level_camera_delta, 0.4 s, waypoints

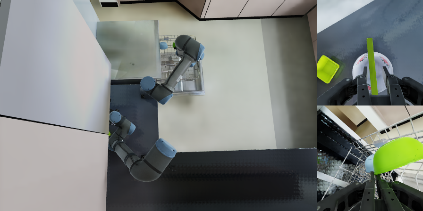R 177 1797 974, -78 39 48, 60 68 42, 5. L -366 1474 201, -29 95 13, 48 2 88, 32. Camera 2418, 0 98 20, 100 0 0

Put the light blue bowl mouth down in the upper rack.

R500500500500500500495 L502502493503493498501
